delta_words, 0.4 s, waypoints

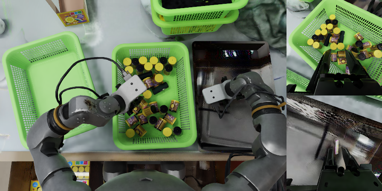R 262 685 139, -18 98 -4, -27 -1 96, 22. L -12 592 134, 48 75 45, 63 6 -77, 35. Camera 708, 1 98 21, 100 -1 0

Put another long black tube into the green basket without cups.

R right 5 up 3 near 4 tipnear 1 tipright 1 open 1 L right 52 down 21 away 12 tipnear 3 cw 1 tipleft 5 close 1
